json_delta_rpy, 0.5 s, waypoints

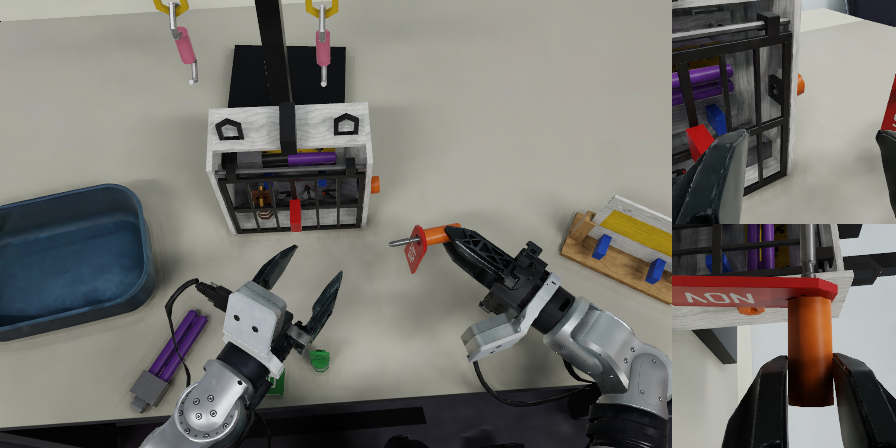R 303 -133 126, 69 73 2, 3 -7 100, 16. L 278 14 132, 81 -59 -7, -59 -81 1, 50. Camera 64 3 709, 41 -2 -91, -6 -100 0

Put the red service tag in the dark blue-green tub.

{"right": {"position": {"x": -30.6, "y": 41.8, "z": 13.3}, "rotation": {"roll": 6.0, "pitch": 0.8, "yaw": 17.4}, "grip": 0.00}, "left": {"position": {"x": -41.6, "y": -17.4, "z": -14.1}, "rotation": {"roll": -1.5, "pitch": -2.1, "yaw": -16.9}, "grip": 0.63}}
